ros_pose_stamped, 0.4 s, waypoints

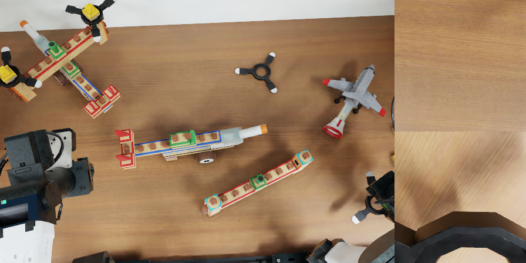R 139 -422 68, 0 1 -100, -86 -50 -1, 56. L 216 282 208, 42 5 -91, 11 -99 0, 55. Camera 30 27 893, 36 -1 -93, -5 -100 -1
right_pose: {position: {x: 0.1389, y: -0.4220, z: 0.0681}, orientation: {x: -0.867, y: 0.499, z: 0.003, w: 0.005}}
right_gripper: {position: 0.0555}
left_pose: {position: {x: 0.2165, y: 0.2820, z: 0.2079}, orientation: {x: -0.975, y: -0.054, z: -0.214, w: 0.012}}
left_gripper: {position: 0.0549}

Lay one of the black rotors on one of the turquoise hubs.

right_pose: {position: {x: 0.2320, y: -0.3446, z: 0.1318}, orientation: {x: -0.964, y: 0.265, z: -0.020, w: 0.000}}
right_gripper: {position: 0.0146}
left_pose: {position: {x: 0.2165, y: 0.2820, z: 0.2080}, orientation: {x: -0.975, y: -0.054, z: -0.214, w: 0.012}}
left_gripper: {position: 0.0556}
